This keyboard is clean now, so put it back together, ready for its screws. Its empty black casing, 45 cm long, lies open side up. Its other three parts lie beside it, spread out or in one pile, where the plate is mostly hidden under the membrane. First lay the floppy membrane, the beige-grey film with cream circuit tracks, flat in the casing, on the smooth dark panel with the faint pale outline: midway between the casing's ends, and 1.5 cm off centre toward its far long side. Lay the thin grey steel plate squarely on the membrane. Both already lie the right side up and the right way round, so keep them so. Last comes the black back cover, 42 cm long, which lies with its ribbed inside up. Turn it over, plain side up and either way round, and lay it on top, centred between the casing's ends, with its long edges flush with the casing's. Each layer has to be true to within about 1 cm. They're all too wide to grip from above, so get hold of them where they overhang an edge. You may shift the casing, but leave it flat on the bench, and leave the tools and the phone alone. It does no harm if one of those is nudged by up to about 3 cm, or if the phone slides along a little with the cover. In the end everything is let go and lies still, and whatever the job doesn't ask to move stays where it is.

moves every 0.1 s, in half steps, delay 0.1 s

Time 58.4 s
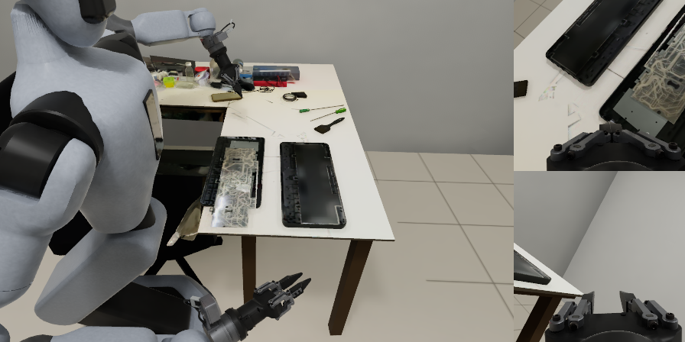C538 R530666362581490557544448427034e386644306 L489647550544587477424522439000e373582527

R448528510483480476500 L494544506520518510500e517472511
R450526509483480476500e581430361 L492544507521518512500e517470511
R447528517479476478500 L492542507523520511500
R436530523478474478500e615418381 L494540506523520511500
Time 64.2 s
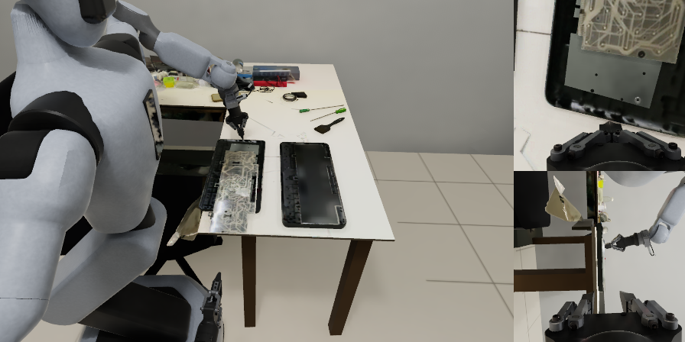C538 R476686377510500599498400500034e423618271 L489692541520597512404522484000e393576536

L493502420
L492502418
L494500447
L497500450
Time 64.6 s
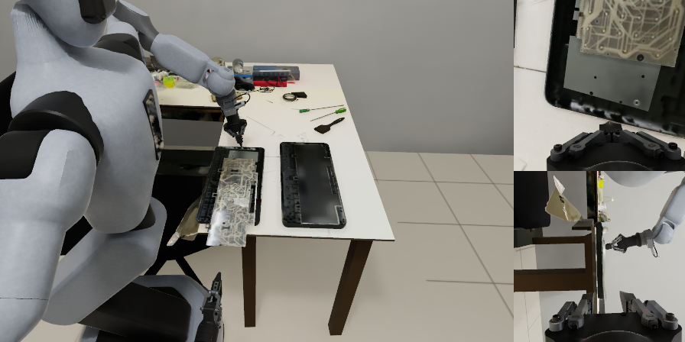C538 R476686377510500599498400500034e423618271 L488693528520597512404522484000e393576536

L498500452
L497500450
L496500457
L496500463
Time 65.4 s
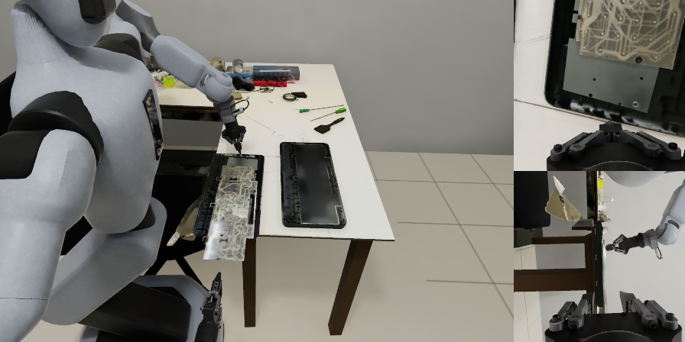C538 R476686377510500599498400500034e423618271 L488692516520597512404522484000e395576537

L497502480
L496500478
L496500478
L498500482
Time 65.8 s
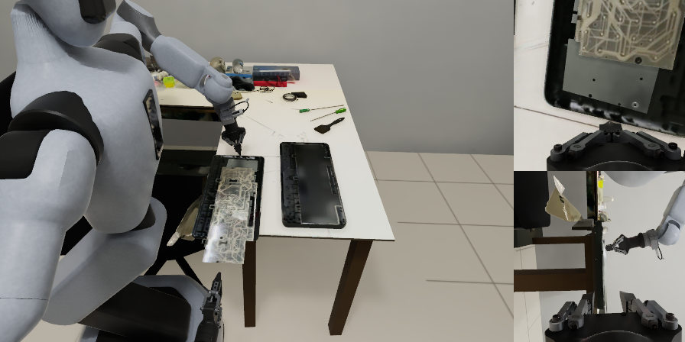C538 R476686377510500599498400500034e423618271 L488693514520597512404522484000e396576537

L497500486
L499500490
L499500492
L497500492
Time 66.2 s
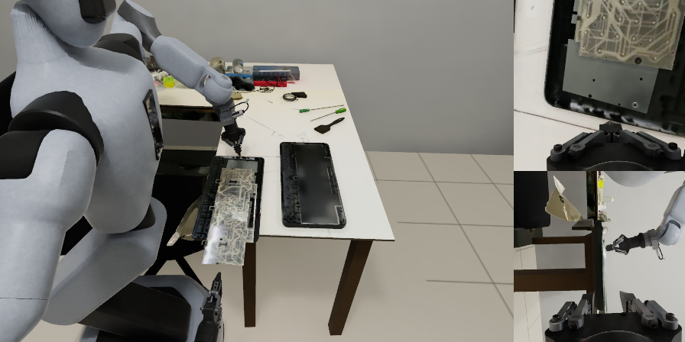C538 R476686377510500599498400500034e423618271 L488693513520597512404522485000e397576537

L497500492
L498500494
hold
hold
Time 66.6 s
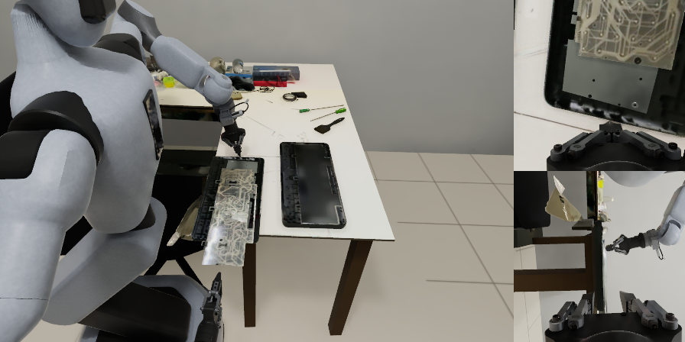C538 R476686377510500599498400500034e423618272 L488693512520597511404522485000e396576537

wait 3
R503500514500500500495 L500474513
R506500530500500500495 L501446527
R506496530 L511444532
R504496530 L526452544500498494500
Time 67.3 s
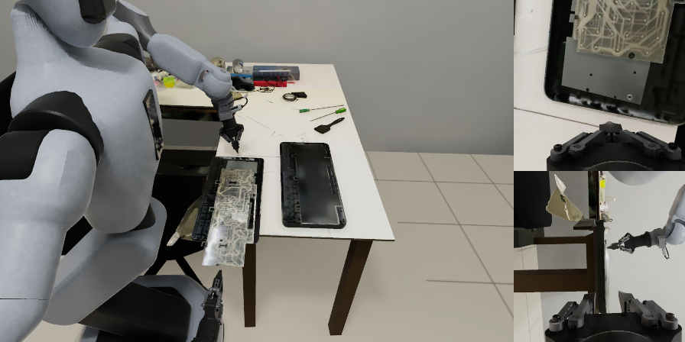C538 R476686381510501599498400501030e424619272 L486687514519598510403520485000e392576536

R505500532 L532456555495500493500
R506498530502502499500 L532462561498496494500
R507498527 L535470564498496494500
R506498528e510508505 L542476566495498493500
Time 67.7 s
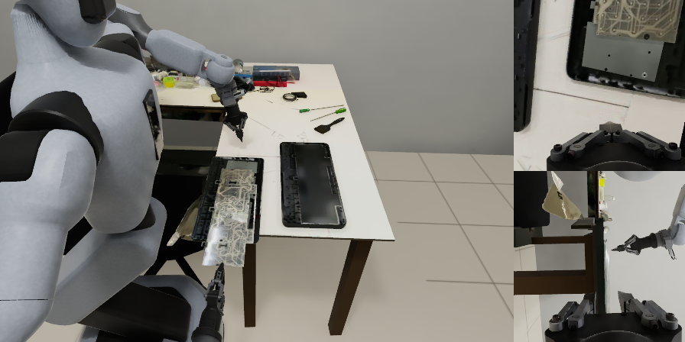C538 R477686386510501599498400501030e424622274 L490680521521598506403522485000e388577535

R505496532e513508506 L546476577494496494500
R502498518500500500470 L545476575494496494500
R501498508502500499470 L548474576495496493500
R503500501500502500480 L545474575496498495500
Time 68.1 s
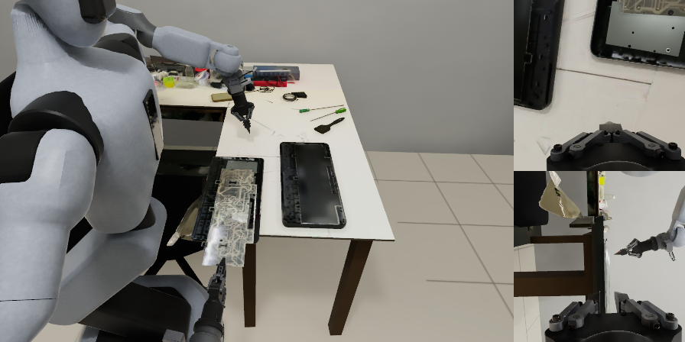C538 R478686391511500599498400501011e425623275 L497677533524597501404524484000e391578536

L546474577494498496500
L546476577494496494500
L542478572495496493500
L529482551
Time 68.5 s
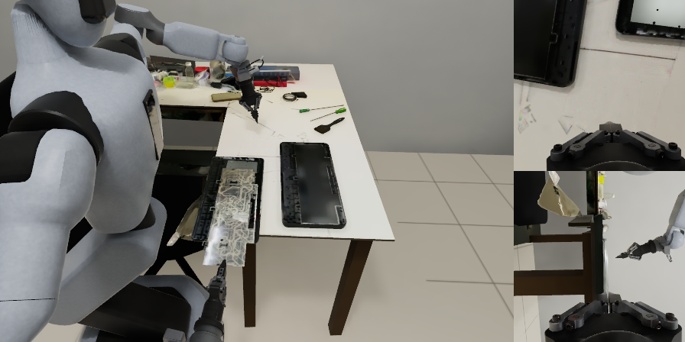C538 R478686391511500599498400501002e425623275 L505673545527596495405526483000e397578537

L523484543499498496500
L524484538497498497500
Re510496499 L523486541
Re512494498 L520486533499498498500
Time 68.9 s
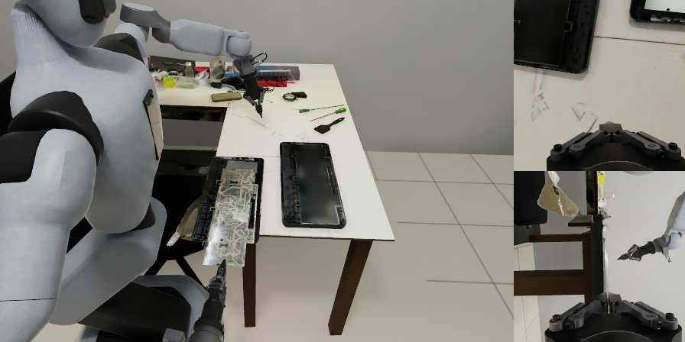C538 R478686391511500599498400500002e425623275 L509671552528596493405527482000e401578538

L517488526
L515488524499498498500
L514490521
L513490519499498498500
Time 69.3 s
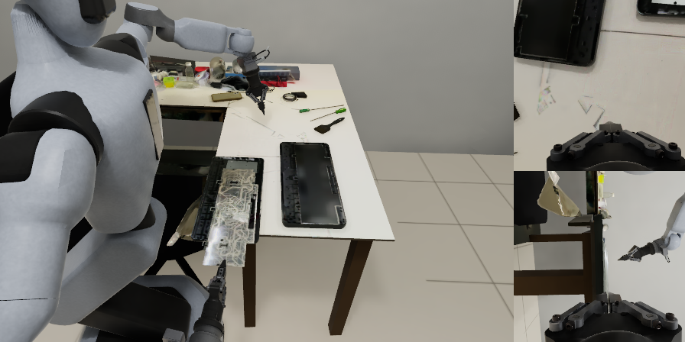C538 R478686391511500599498400501002e426623274 L511670556529595492405527481000e404577539

L512490517
L510492518499498498500
L510492518
L509494514
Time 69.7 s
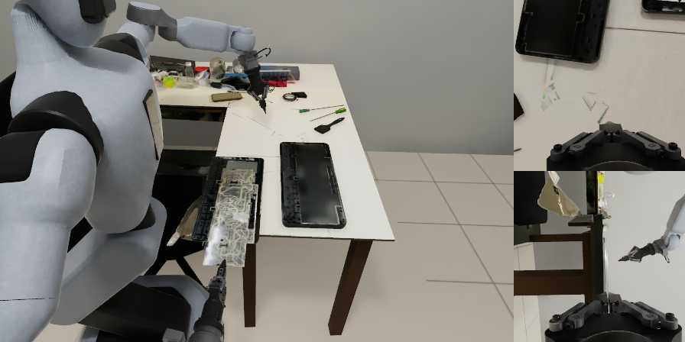C538 R478686391511500599498400501002e427623274 L513669558529595491406527481000e406577539

L505494509
L504494505
L504496505
L504496505
L504496505
L502496506
L501498504
L501498502
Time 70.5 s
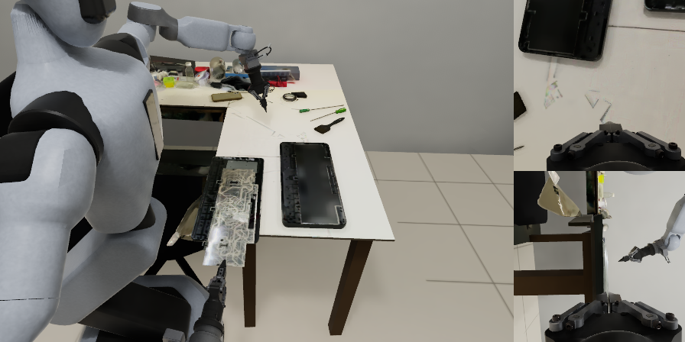C538 R478686391511500599498400501002e427622274 L514668559530595491406527481000e406577539

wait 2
R500464506
R500430513
R499396528
R499382540506498498498
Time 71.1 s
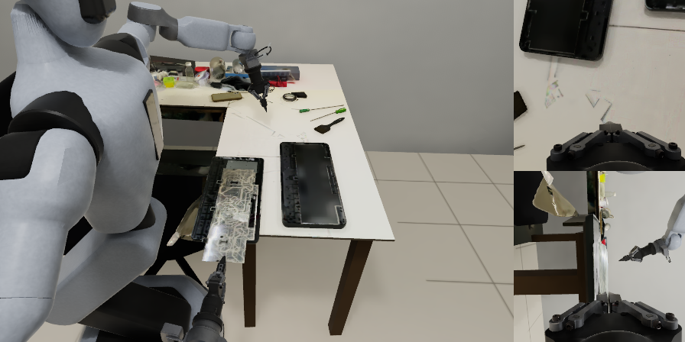C538 R478679392512503599499400503002e426617271 L514668559530595491406528480000e406577539

R499376547506498498498
R501378551506498498498
R500380561505498496498
R500384568505498496498
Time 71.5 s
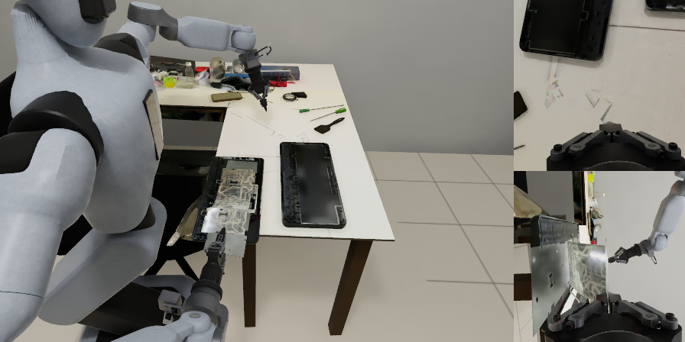C538 R479659400512503599499400503002e426609267 L514668559530595491406528480000e406577539

R500384572506498498498
R500386572506500498498
R499388577505498496498
R499392581505498496498
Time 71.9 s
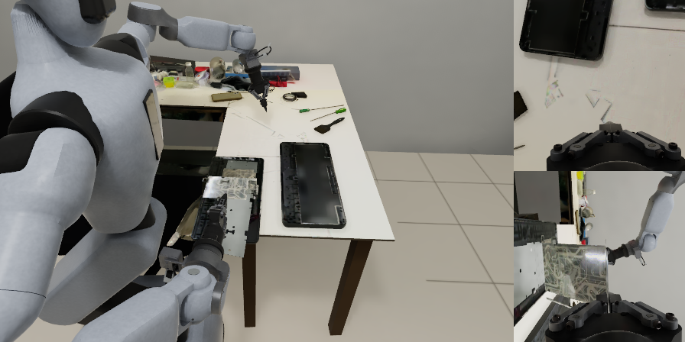C538 R480641413512503599499400503002e428609268 L514668559530595491406528480000e406577539

R500394585507498495498
R496398586508498497498
R499400587506498498498
R499402587505498496498
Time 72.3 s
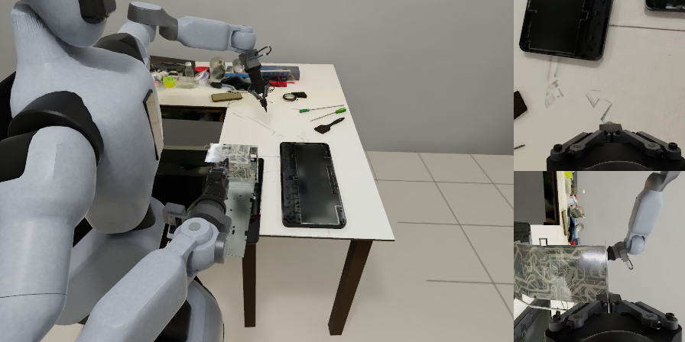C538 R480625430512503599499400503002e435620274 L514668559530595491406528480000e406577539

R497402588505498496498e563588582
R496406591506498498498e570584596
R500408589508498497498
R501416589506498498498
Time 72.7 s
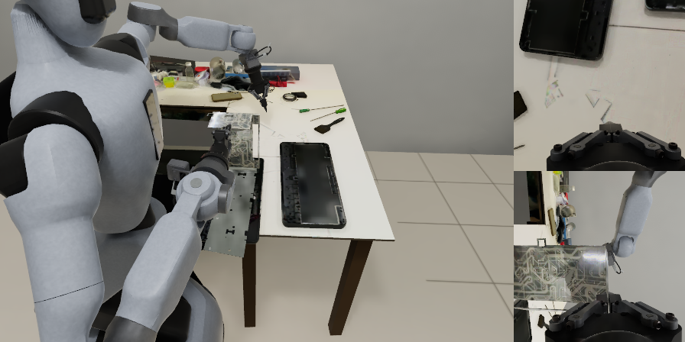C538 R481609447512502599499400503002e448636290 L514668559530595491406528480000e406577539

R516438575
R527452565
R528470543
R536478536
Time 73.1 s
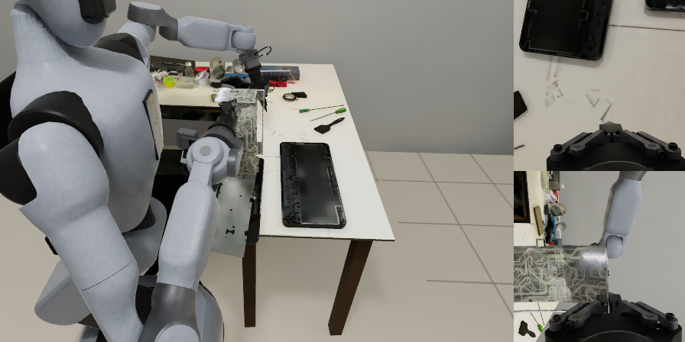C538 R485599462512501599498400502002e463643308 L514668559530595491406528480000e406577539

R551486537
R550490533
R554490532
R557488535
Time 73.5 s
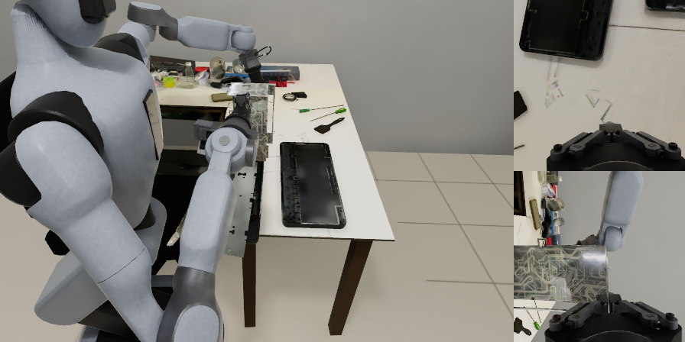C538 R494599469511502599498400502002e470642316 L514668559530595491406528480000e406577539

R553486530
R553488530
R559488534
R554488532
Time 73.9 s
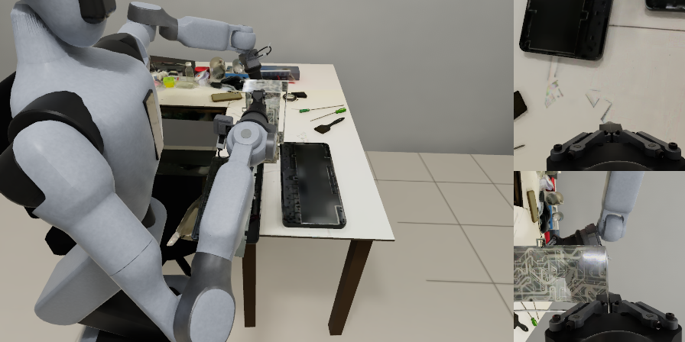C538 R505599475511502599498400502002e475641323 L514668559530595491406528480000e406577539

R554488532
R557488535e542470530
R554488532e541466521
R554492532
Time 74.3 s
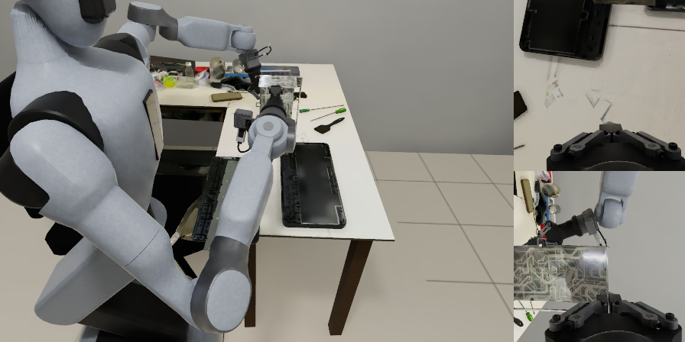C538 R517599482512501599498400501002e482637330 L514668559530595491406528480000e406577539

R554490538
R552488533
R554490532e538460525
R557488535e543452527
